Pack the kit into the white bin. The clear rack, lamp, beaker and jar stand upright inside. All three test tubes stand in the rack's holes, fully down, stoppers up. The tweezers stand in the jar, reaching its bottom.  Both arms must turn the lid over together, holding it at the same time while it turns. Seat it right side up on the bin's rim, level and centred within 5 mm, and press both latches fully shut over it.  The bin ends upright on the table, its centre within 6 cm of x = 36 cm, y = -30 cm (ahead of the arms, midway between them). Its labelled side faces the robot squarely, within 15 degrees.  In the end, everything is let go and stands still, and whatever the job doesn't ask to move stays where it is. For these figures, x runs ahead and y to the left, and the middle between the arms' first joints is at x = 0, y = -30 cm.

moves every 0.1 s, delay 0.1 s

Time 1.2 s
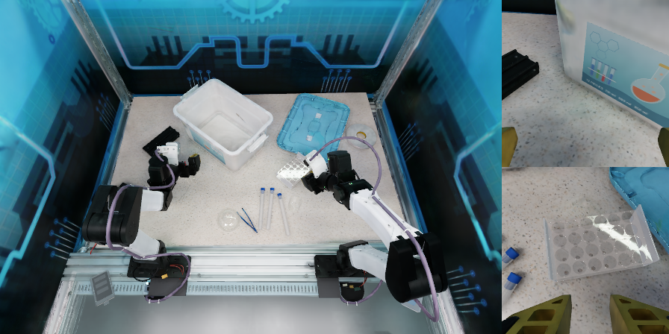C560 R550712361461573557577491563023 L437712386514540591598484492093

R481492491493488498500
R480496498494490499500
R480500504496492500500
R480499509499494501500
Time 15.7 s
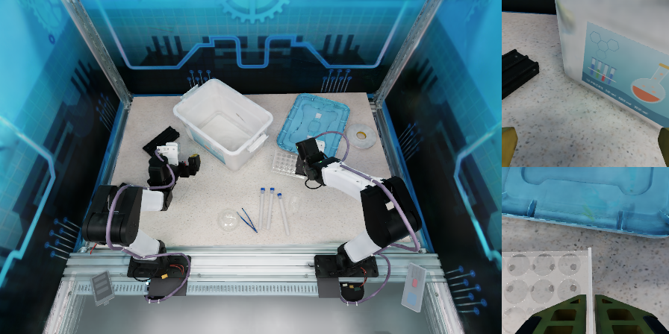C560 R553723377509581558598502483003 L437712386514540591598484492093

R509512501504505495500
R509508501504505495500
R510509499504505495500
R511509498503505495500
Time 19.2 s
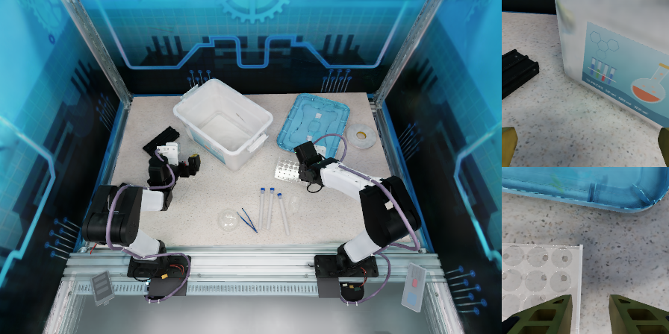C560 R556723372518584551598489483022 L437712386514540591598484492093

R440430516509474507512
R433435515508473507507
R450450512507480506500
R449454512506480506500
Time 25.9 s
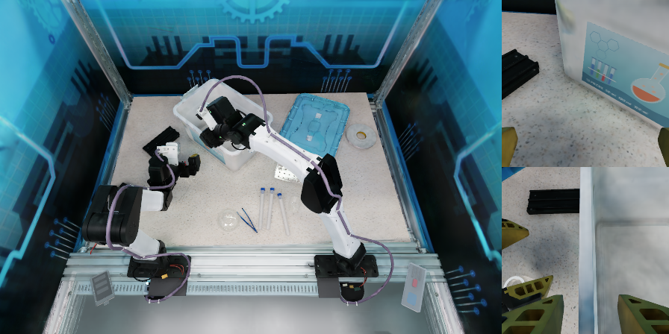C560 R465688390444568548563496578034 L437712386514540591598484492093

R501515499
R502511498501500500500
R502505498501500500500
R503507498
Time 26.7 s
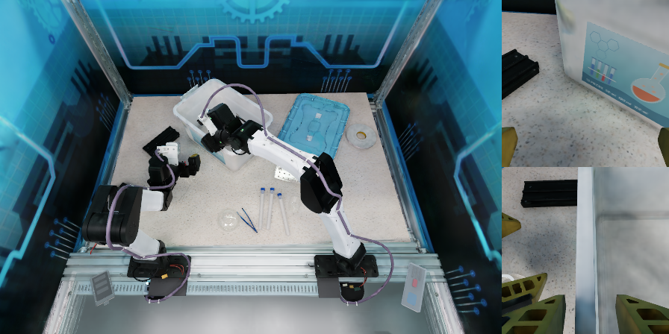C560 R465696390445569548562496578029 L437712386514540591598484492093

R505506495499500498494
R505504496499500499494
R505503496500500499490
R505503496500500499493
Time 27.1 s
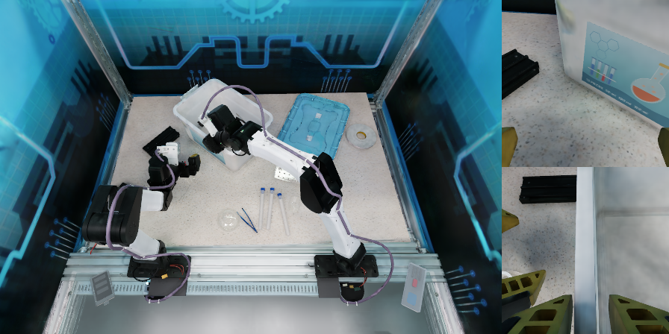C560 R465697390446569547562496578020 L437712386514540591598484492093

R505502496
R505501496
R504500497
R504497497
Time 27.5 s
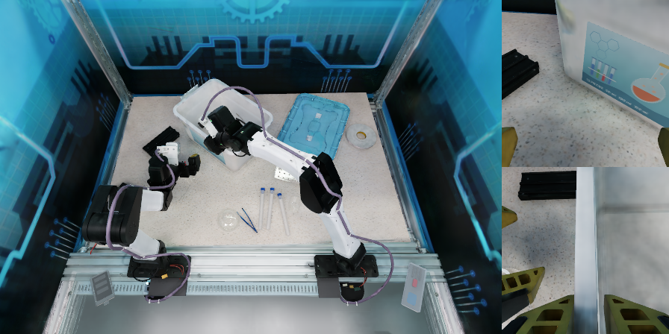C560 R466699389446571546562496578015 L437712386514540591598484492093

R502492499501500501485
R502492499501500501485
R500494499500500501487
R499497498499500502487
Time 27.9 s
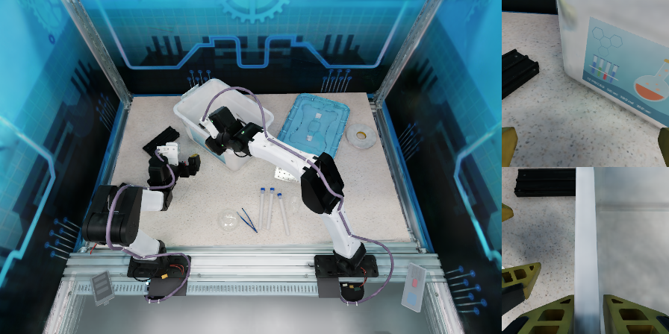C560 R467698389447570548562493578014 L437712386514540591598484492093

R498499498498500502488
R498499498
R498499498
R498499498
R498499498
R498499498
R498499498
R498499498
R498499498
R498500499
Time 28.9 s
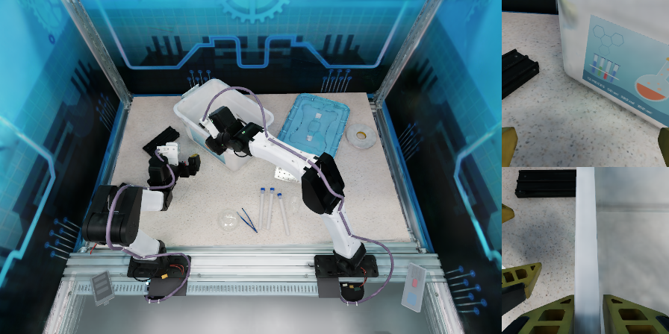C560 R467698389447570548562494578014 L437712386514540591598484492093

R498500499
R498500499
R498500499
R498501499
R501499500502500498490
R504497501504501495490
R502495499504499495490
R500492497505498495490
R497489494505492496490
R495486491506487497490
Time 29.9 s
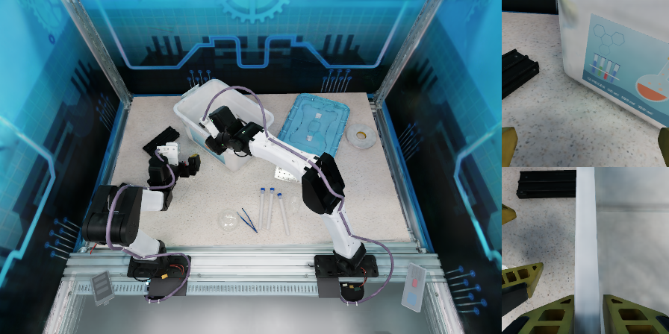C560 R467698389447570547562495578014 L437712386514540591598484492093

R496485487507479498490
R498485485508473498490
R506488486508469498490
R513492488510469497490
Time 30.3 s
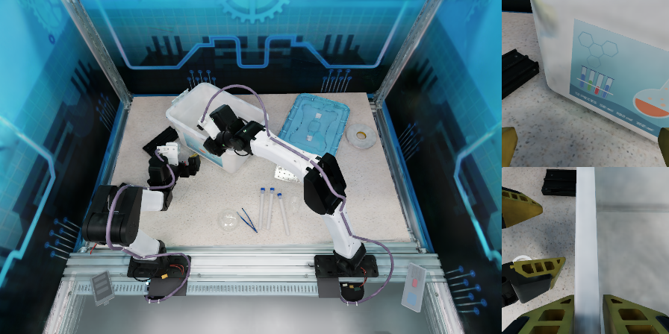C560 R465696384439570536550499587014 L437712386514540591598484492093

R521496495510471496490
R523499499511474496490
R522500503511477496490
R521501504511480496490
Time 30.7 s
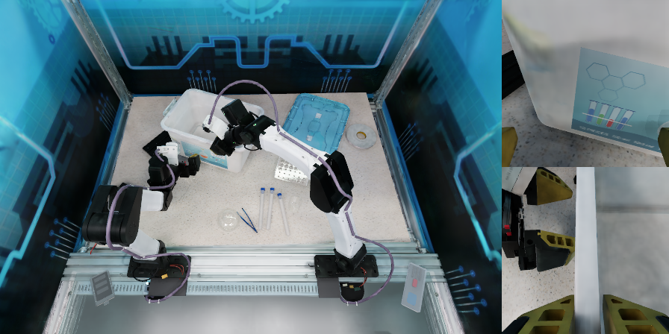C560 R470695382431569520529501596014 L437712386514540591598484492093

R516501505511485496490
R513500508511489496490
R511500511511491496490
R511499513511493496490
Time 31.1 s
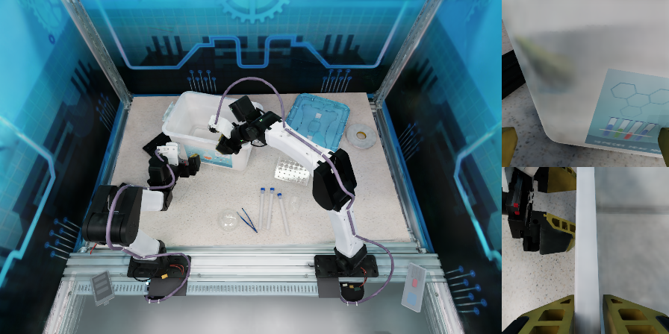C560 R473695382429569514519500598014 L437712386514540591598484492093

R510498516511495496490
R508497518511498496490
R507497521511500496490
R506498522512500496490
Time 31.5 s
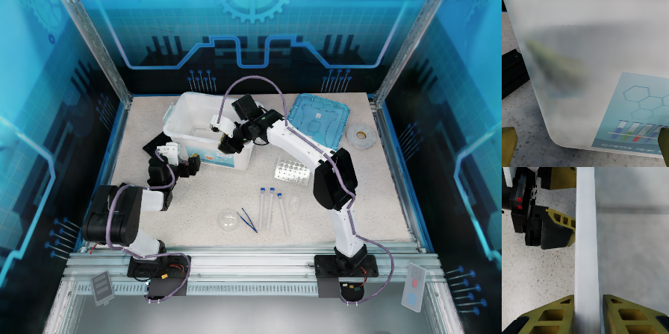C560 R475694383429569512517501599014 L437712386514540591598484492093

R505498522512500496490
R504499521513500497490
R504500521513500497490
R503500521513499497490
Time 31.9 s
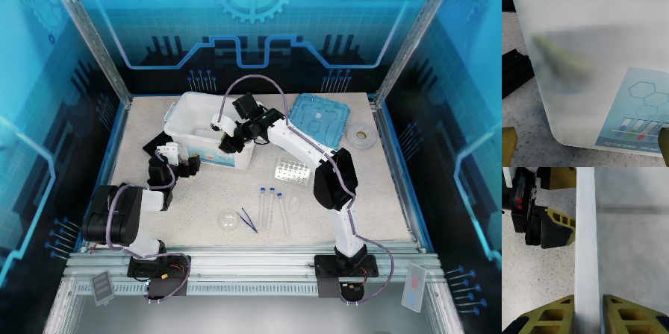C560 R475694383429569511518502598014 L437712386514540591598484492093

R503500521513499497490
R503500520513499497490
R502500519513499497490
R500500515511499497490
R498498511509499498490
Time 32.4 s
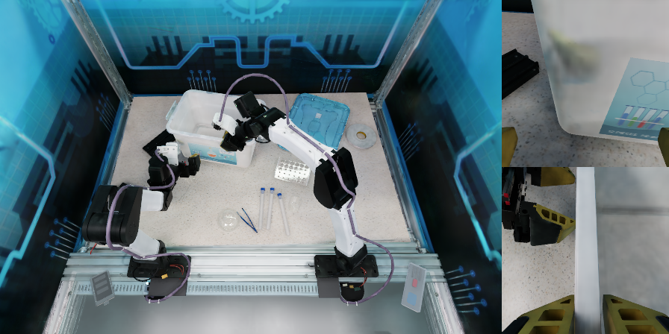C560 R477694386430570515518497598013 L437712386514540591598484492093

R498497507506499499490
R498497503504499500490
R497497500
R497497499
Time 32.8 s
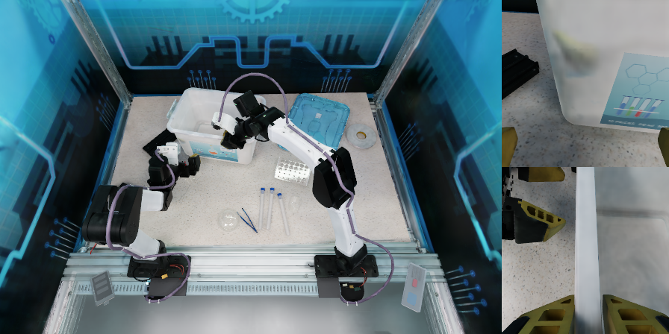C560 R477694388432570519517490598013 L437712386514540591598484492093

R498498498
R498498498
R498498498
R499498498
R499498499
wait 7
R500501499
R500503499
R500506499498500501490
R500510498497500501490
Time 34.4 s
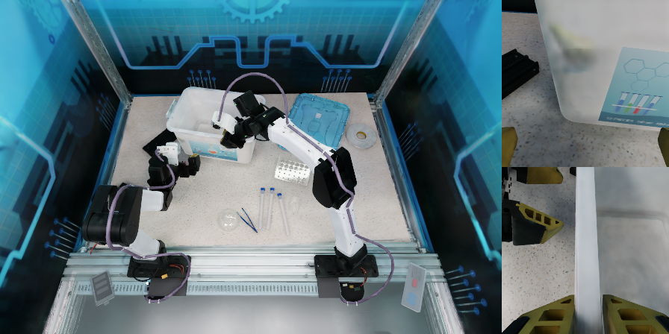C560 R476694389431570520517489598013 L437712386514540591598484492093

R501513497495500500490
R500516495494499500490
R501519495492499499490
R501520495492499499490
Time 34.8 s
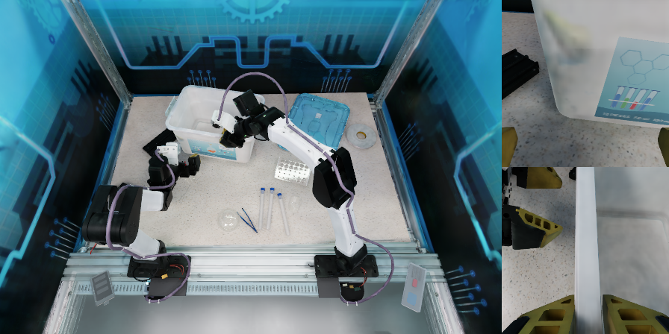C560 R476693389430569520518489598013 L437712386514540591598484492093

R502519496492499499522
R503515496494500499522
R504515495493500498518
R508521494492501495500
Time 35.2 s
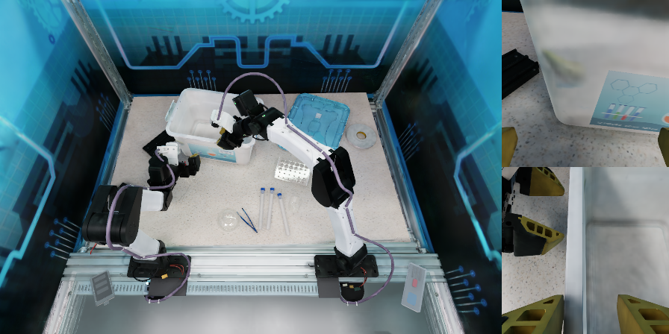C560 R474693390427566520516489598033 L437712386514540591598484492093

R510524491490501494500
R511526490490501493500
R510526489490501493500
R509526489490500493500
